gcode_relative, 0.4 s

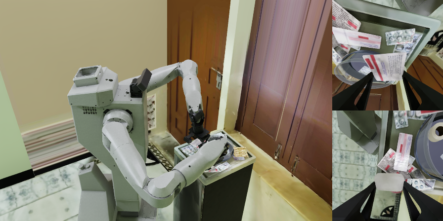R 490 -184 63, -23 26 -94, 75 66 -1, 61. L 454 -1 88, 16 15 -98, -69 73 0, 67. Base. Head -6 47. Camera 311 -1475 1309, -3 82 -56, 100 4 0

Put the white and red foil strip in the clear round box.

T1 G91 G1 X0.0 Y0.0 Z0.0 A0.0 B0.0 C0.0 S56.7
T2 G91 G1 X54.4 Y-2.5 Z7.8 A-0.6 B0.2 C1.8 S62.1
